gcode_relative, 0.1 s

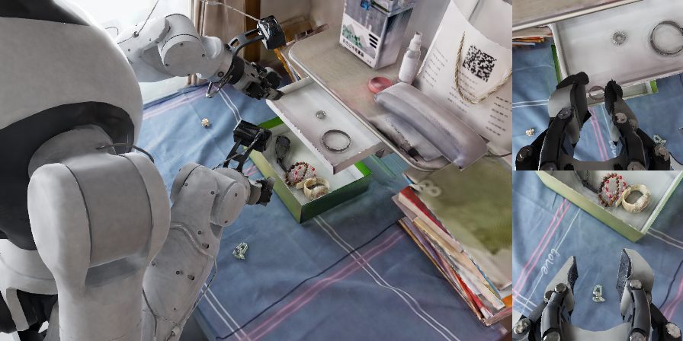R 317 -82 164, 63 36 -69, 49 -87 0, 47. L 441 36 275, 75 -21 -63, -26 -96 1, 17. Camera -24 -572 920, 37 53 -77, 83 -56 1

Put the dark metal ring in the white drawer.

T1 G91 G1 X-8.2 Y-3.7 Z-10.7 A-0.5 B0.7 C0.0 S47.1
T2 G91 G1 X6.9 Y-11.9 Z-0.5 A0.2 B-0.2 C-0.4 S0.0
